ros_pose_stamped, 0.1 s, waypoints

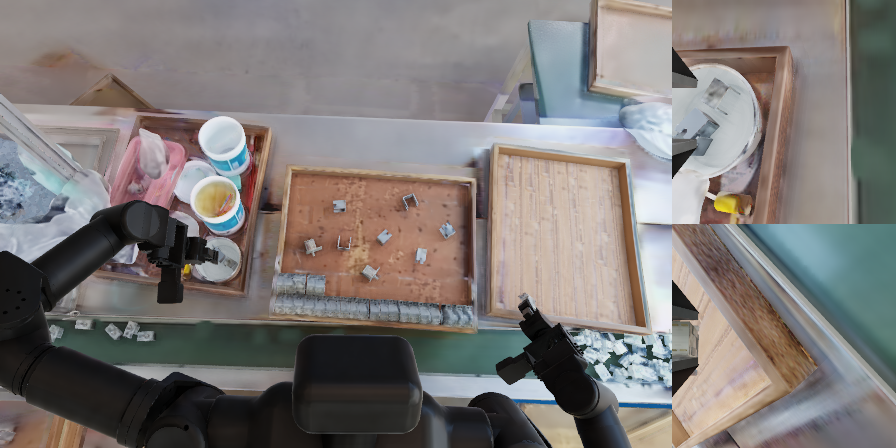R 281 -446 92, 65 -9 -75, 54 75 38, 27. L 365 354 119, 10 -20 -98, -1 98 -20, 37. Camera 47 19 1227, 36 2 -93, 5 -100 0
right_pose: {position: {x: 0.2814, y: -0.4460, z: 0.0915}, orientation: {x: 0.345, y: 0.870, z: 0.083, w: 0.343}}
right_gripper: {position: 0.0271}
left_pose: {position: {x: 0.3649, y: 0.3540, z: 0.1191}, orientation: {x: -0.011, y: 0.994, z: -0.099, w: 0.050}}
left_gripper: {position: 0.0375}

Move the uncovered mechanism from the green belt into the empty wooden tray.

right_pose: {position: {x: 0.3417, y: -0.4803, z: 0.0745}, orientation: {x: 0.338, y: 0.866, z: 0.066, w: 0.363}}
right_gripper: {position: 0.0000}
left_pose: {position: {x: 0.3648, y: 0.3541, z: 0.1189}, orientation: {x: -0.011, y: 0.994, z: -0.100, w: 0.047}}
left_gripper: {position: 0.0380}
